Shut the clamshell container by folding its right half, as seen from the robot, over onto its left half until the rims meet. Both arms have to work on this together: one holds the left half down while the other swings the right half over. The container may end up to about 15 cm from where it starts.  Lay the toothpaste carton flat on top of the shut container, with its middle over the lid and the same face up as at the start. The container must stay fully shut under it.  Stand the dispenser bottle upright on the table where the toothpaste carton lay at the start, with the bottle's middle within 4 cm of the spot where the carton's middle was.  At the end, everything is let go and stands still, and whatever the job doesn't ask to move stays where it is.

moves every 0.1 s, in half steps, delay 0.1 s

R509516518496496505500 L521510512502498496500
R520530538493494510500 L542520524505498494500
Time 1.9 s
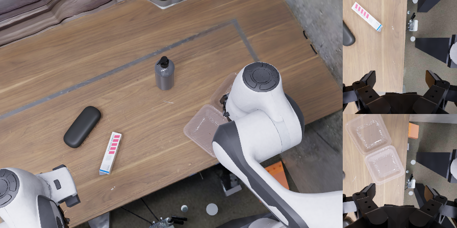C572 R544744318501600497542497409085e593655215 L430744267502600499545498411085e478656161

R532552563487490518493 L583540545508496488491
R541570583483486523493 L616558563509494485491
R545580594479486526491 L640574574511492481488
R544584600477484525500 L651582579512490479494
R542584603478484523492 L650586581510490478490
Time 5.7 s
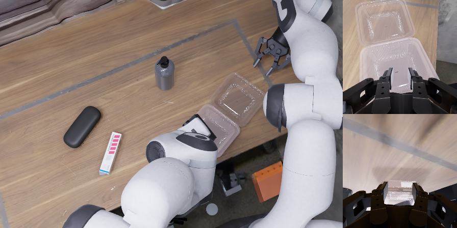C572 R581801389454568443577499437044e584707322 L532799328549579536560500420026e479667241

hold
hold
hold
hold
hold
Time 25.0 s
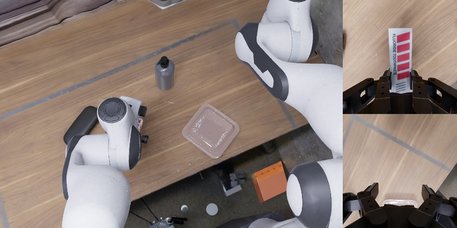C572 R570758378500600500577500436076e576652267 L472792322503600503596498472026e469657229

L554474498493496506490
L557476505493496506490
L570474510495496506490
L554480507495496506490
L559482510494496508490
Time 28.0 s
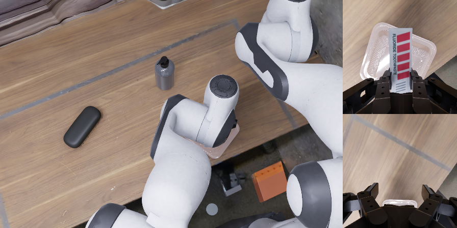C572 R570758378500600500577500436076e576652267 L536794334504600498596496472026e489671242

L494506508503496508490
L494502508503496508490
L494496508503496508490
L492496507503496508490
L492496507503496508490
L492496507503496508490
L492496507503496508490
L492496507503496508490
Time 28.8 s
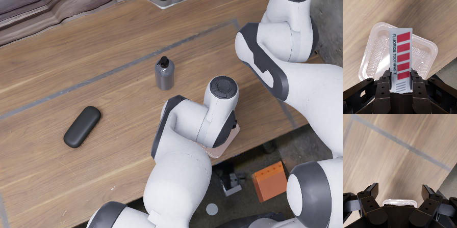C572 R570758378500600500577500436076e576652267 L536795334503600499596497472026e490672243

L493496506503496508490
L496496505502496505490
L497496503
L495496502
L495496502
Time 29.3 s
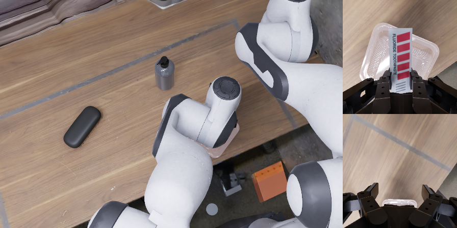C572 R570758378500600500577500436076e576652267 L536795334501600500597499474026e490672243

L495496502
L495496502
L495496502
L495496502
L495496502
L496496500
L498496499
L499496497
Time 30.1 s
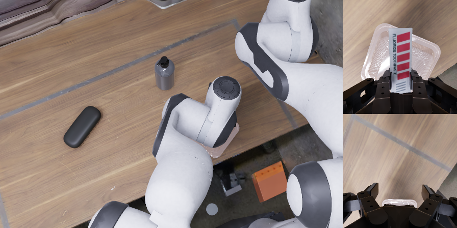C572 R570758378500600500577500436076e576652267 L535795335500600500597500474026e490672243

L499498497
L499498497
L499498497
L499498497
L499498497
L499498497
L499498497499500502534
L499498497499500502534
L499498497497500501534
L499498497497500501525
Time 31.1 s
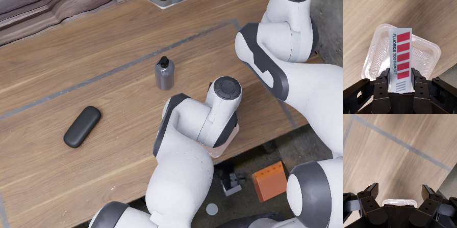C572 R570758378500600500577500436076e576652267 L535795335500600500597500474044e491672243

L497498497498500499516
L499498497498500499506
hold
hold
hold
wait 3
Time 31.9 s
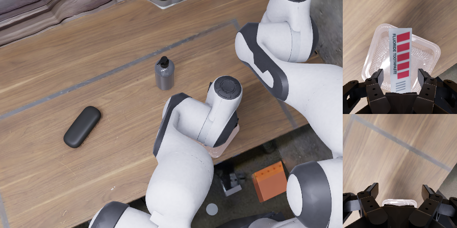C572 R570758378500600500577500436076e576652267 L535795335500600500597500474059e491672243

hold
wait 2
L498472499
L498442499
L484396488
L468360474
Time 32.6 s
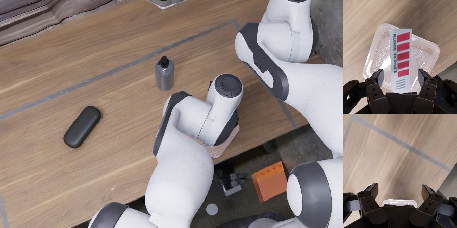C572 R570758378500600500577500436076e576652267 L535790335499600499597500474059e489669240

L422374440
L382404408
L348448377
L332476358
L330488353
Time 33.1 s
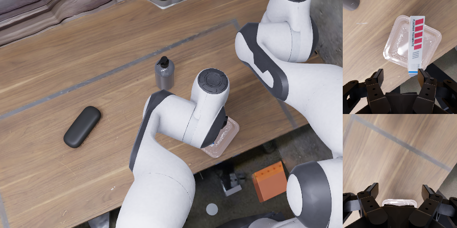C572 R570758378500600500577500436076e576652267 L517773325499600497597500476059e479658226

L336488355505506498500
R472502503 L339486357507506499500
R445502505 L342482361510506498500
R399506508 L344482361510506498500
R365508515 L345482364510506498500
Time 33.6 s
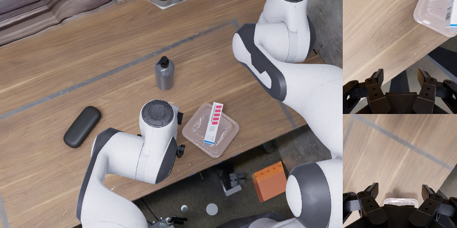C572 R565758378500600500577500436076e575652267 L487771302499600496597500477059e466650203

R345510521 L347484365510506498500
R338512526 L348484366510508498500
R339514529 L351484365507508499500
R342516532 L354484364507508499500
R343516533 L364486371507506499500
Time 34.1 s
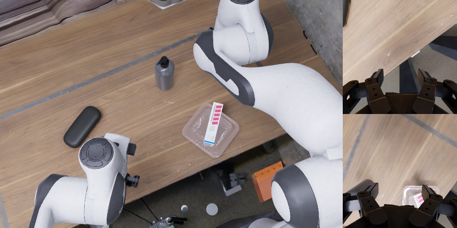C572 R535759379501600502578500437076e568654271 L457768281499600496597500477059e458651178

R343516533 L375486380507506499500
R344514531495502502500 L401490399507506499500
R346514528493502501500 L422494416507508499500
R366512524491502500500 L451498440506508501500
R382512520491502500500 L471502458504508500500
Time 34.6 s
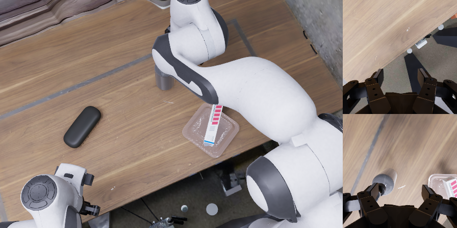C572 R506761383500600504578502437076e558659279 L436765264501600498597499477059e459656158

R416510519491502500500 L489506475504506502500
R442508515491502500500 L499508484504506502500
R468506512491502500500 L501510487501506503500
R483502508491502500500 L501510489501506503500
R490502502491502500500 L501508489501506503500
